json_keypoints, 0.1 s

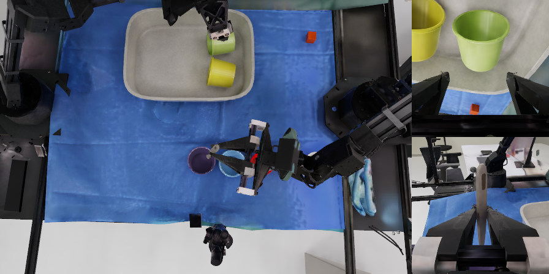R -157 -47 243, 18 98 -1, 98 -18 1, 10. L 205 -62 121, -3 -25 -97, 98 19 -8, 68. Camera -270 -28 896, 21 0 -98, 2 -100 0
{"right": {"points": [-178.8, -165.3, 245.0, -171.8, -44.7, 243.2, -142.8, -50.0, 243.4]}, "left": {"points": [209.1, -31.5, 236.8, 248.6, -53.6, 117.3, 162.1, -70.2, 124.4]}}

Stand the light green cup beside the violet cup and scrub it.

{"right": {"points": [-178.6, -165.5, 245.0, -166.9, -45.7, 243.2, -147.2, -49.3, 243.3]}, "left": {"points": [211.2, -37.6, 213.7, 251.1, -59.8, 94.0, 163.5, -76.1, 101.2]}}
